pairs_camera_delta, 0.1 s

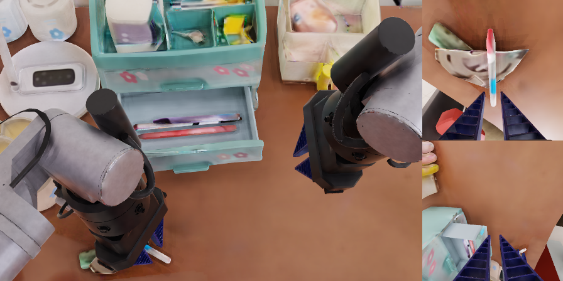R 121 27 779, -17 25 95, 10 97 -23, 17. L -87 162 848, 15 51 85, 49 -78 39, 26. Camera 859, 0 -44 -90

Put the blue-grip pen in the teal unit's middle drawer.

R: position x=+23 y=+11 z=-4 rotation rx=-2.1 ry=-0.7 rz=-0.1 grip=-1 | L: rotation rx=+0.0 ry=+0.1 rz=+0.0 grip=-1
